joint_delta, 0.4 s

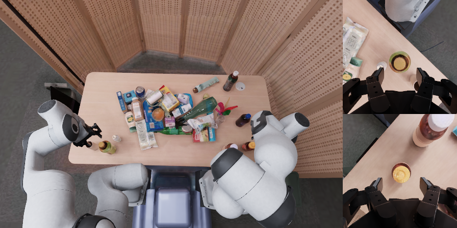R joints -62 -24 18 -162 9 131 129, 219 -484 166, -9 9 -99, 73 69 -1, 66. L joints 13 -45 30 -159 18 102 117, 186 431 255, -17 -17 -97, -70 72 0, 57. Camera 3 18 1154, 36 1 -93, 3 -100 0

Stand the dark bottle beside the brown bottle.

R502476492531501440495501 L500500500500500500500499
